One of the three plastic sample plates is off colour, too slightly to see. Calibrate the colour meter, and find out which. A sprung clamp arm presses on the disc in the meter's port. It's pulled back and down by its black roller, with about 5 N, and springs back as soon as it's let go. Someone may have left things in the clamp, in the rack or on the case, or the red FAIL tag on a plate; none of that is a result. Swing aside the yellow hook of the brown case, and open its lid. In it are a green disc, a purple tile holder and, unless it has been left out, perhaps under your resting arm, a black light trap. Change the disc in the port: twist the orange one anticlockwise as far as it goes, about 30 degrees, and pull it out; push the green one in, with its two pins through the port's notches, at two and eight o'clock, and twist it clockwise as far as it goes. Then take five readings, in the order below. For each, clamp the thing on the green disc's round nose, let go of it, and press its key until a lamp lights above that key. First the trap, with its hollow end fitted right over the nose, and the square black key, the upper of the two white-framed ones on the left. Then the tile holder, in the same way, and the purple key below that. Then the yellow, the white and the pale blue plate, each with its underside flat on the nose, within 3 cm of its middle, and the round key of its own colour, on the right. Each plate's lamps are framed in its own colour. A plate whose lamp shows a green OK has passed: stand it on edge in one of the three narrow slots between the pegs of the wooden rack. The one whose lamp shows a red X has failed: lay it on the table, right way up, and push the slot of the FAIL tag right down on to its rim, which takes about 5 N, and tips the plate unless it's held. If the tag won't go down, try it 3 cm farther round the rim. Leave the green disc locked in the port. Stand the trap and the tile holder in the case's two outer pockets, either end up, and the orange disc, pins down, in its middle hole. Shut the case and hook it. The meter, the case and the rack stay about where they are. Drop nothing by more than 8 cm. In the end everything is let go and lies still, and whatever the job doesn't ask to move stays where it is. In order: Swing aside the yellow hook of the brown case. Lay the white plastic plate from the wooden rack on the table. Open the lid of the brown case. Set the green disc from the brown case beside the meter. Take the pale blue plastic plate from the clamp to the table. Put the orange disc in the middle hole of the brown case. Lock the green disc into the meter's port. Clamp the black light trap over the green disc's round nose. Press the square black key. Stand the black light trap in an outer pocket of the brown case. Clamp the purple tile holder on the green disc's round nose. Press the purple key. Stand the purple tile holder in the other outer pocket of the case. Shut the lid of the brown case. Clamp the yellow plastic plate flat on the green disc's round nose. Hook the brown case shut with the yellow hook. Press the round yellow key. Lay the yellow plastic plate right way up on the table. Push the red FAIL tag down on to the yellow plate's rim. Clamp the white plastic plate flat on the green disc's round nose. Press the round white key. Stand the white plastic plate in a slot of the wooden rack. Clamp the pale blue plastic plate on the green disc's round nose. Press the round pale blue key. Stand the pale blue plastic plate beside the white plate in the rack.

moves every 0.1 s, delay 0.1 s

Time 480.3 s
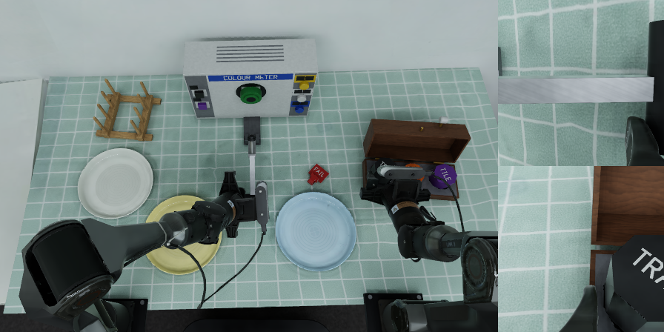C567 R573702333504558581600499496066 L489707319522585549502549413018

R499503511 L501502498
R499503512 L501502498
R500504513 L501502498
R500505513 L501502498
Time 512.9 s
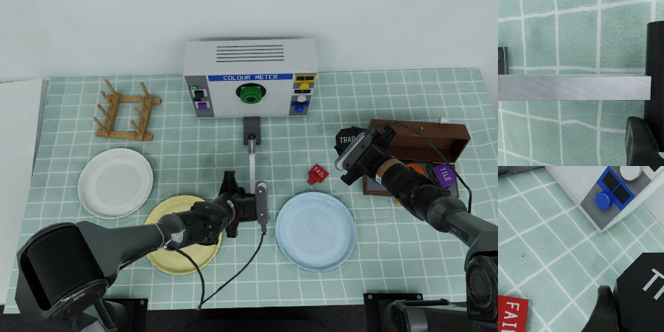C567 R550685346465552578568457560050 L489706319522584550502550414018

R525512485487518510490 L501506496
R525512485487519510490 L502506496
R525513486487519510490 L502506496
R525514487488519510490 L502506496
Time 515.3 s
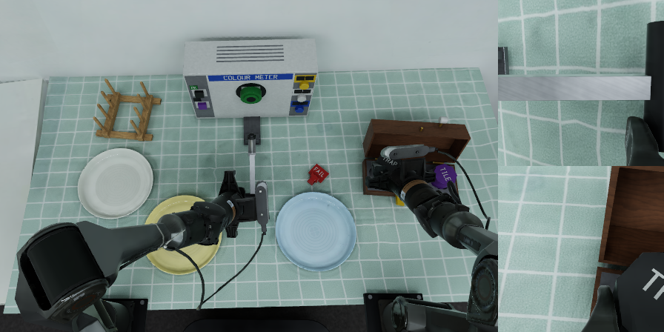C567 R573698337493569572600501509050 L489706319522584550502550414018

R500508497 L502506496
R500508497 L502506496
R500508497 L502506496
R500508497 L502506496
R500508497 L502506496
R500507498 L502506496
R500505498 L502506496
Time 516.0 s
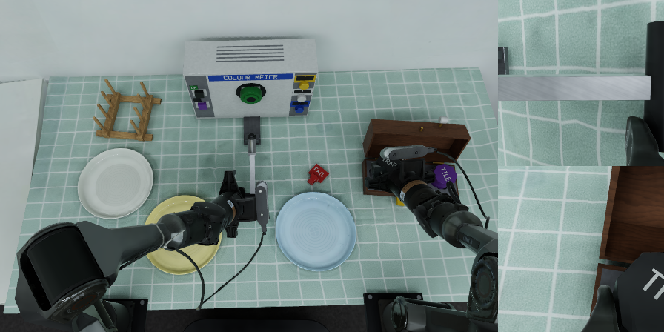C567 R573699336493570571600501509050 L489706319522584550502550414018

R500503499 L501506496
L502506496
L502506496
R501505500 L502506496
R501510500 L502506496
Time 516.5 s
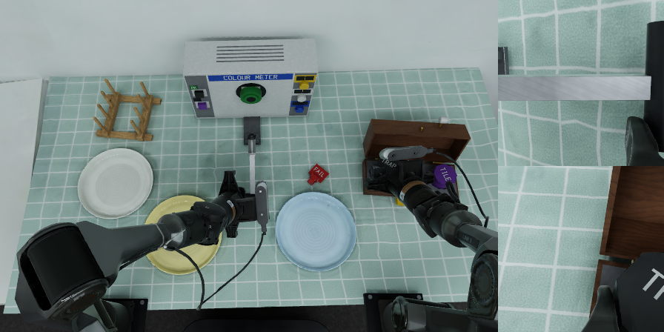C567 R573700336493570571600501510050 L489706319522584550502550414018

R501512500 L501506496
R501511501 L502506496
R501507501 L502506496
R501503504 L502506496
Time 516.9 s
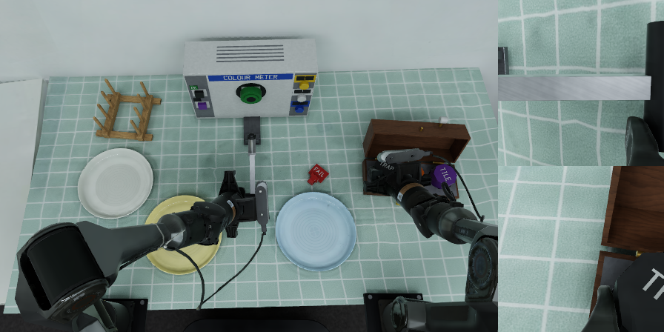C567 R573704336493571570600501510050 L489706319522584550502550414018

R500501506 L502506496
R501501505504501500490 L502506496
R501501504506501500490 L502506496
R501502500512500501490 L502506496
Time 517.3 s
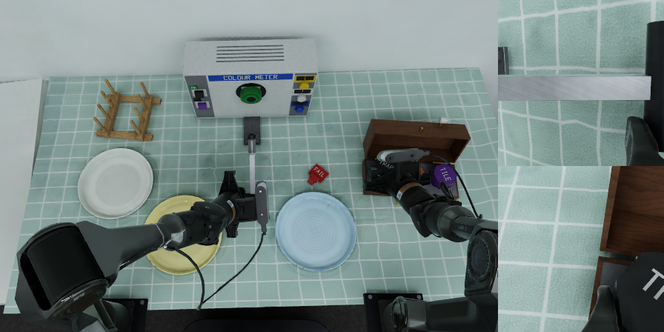C567 R573704337493568573600501509050 L489706319522584550502550414018

R501503497516500501490 L501506496
R500502497513500501490 L502506496
R500502498506500500490 L502506496
R501502499 L501506496
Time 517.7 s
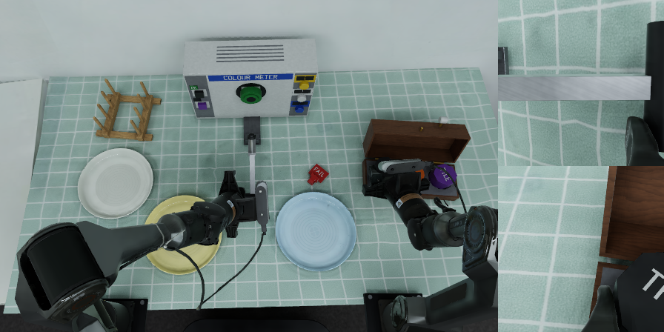C567 R573704337492557582600501509050 L489706319522584550502550414018

R501502499 L502506496
R500502498 L502506496
R500502499 L502506496
R500502499 L502506496
R500502498 L501506496
R500502498 L501506496
R500502499 L502506496
R500502499 L502506496
R500502498 L502506496
R500502498 L502506496
R500502499 L502506496
R500502499 L502506496
R500502498 L501506496
R500502498 L501506496
R500502499 L502506496
R500502499 L502506496
R500502499 L502506496
R500502498 L502506496
R500502498 L502506496
R500502499 L502506496
R500502499 L502506496
R500502499 L502506496
R500502498 L502506496
R500502498 L502506496
R500502499500500500514 L502506496
R500502498499500500513 L502506496
